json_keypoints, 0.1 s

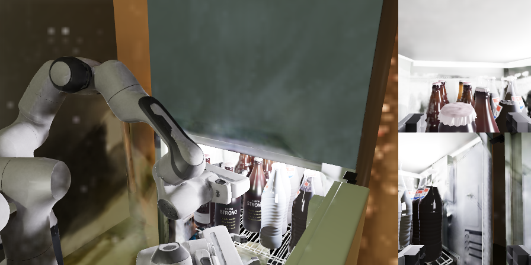R 515 -423 133, 96 -28 3, -28 -96 0, 78. L 606 -190 252, 93 34 10, 34 -94 1, 77. Camera 84 -994 684, 43 85 -31, 89 -45 0
{"right": {"points": [399.4, -390.2, 129.4, 528.2, -376.2, 133.3, 501.1, -470.4, 133.6]}, "left": {"points": [493.9, -230.8, 240.8, 622.8, -235.4, 252.7, 589.3, -144.0, 252.1]}}

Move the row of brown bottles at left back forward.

{"right": {"points": [399.5, -390.4, 129.3, 528.3, -376.4, 133.1, 501.3, -470.5, 133.3]}, "left": {"points": [490.3, -226.0, 215.4, 619.5, -233.3, 223.0, 587.5, -140.6, 223.3]}}
